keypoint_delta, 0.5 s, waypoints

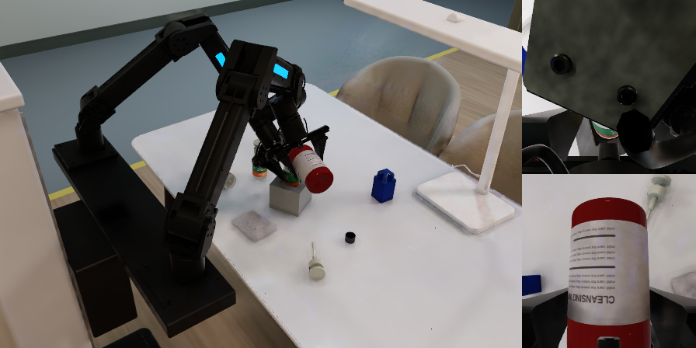R 119 702 1025, 37 89 -26, -90 27 -35, 63. L 85 762 1099, 52 62 -59, -75 0 -67, 58. Camera 871, 0 57 82, 100 0 0

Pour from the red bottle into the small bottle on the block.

R491508471492504540512512592 L500500501521499519479499481
